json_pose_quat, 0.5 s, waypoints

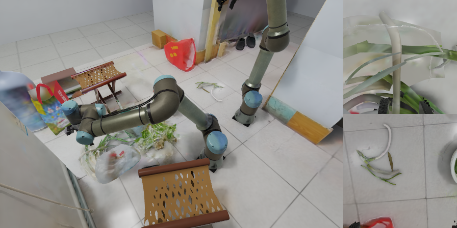R 360 -246 698, 20 -7 -98, 31 95 0, 87. L 606 707 123, 1 2 -100, 89 -45 0, 32. Camera -152 790 1014, 45 -49 -74, -74 -67 0
{"right": {"position": [0.360, -0.246, 0.698], "rotation": [0.105, 0.155, 0.982, -0.018], "gripper": 0.087}, "left": {"position": [0.606, 0.707, 0.123], "rotation": [0.007, -0.851, -0.525, -0.009], "gripper": 0.032}}

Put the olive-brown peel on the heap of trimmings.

{"right": {"position": [0.360, -0.245, 0.698]}, "left": {"position": [0.590, 0.612, 0.221], "rotation": [0.007, -0.901, -0.433, -0.008]}}
